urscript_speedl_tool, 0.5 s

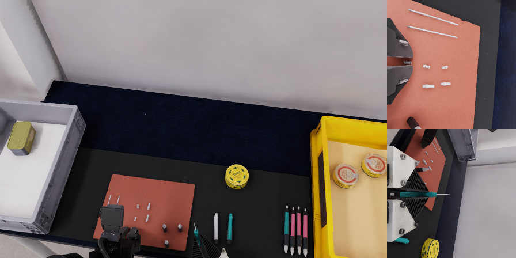R 13 913 255, -34 24 91, 94 1 35, 10. L -183 982 302, 4 76 65, 100 0 -6, 13. Camera 1001, 0 83 55, 100 0 0

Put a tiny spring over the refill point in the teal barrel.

speedl(in_tool([0.000, 0.000, 0.000, 0.00, 0.00, 0.00]), a=5) # right
rq_move(255) # right
speedl(in_tool([-0.002, -0.001, 0.001, 0.01, 0.00, -0.01]), a=5) # left
rq_move(238) # left
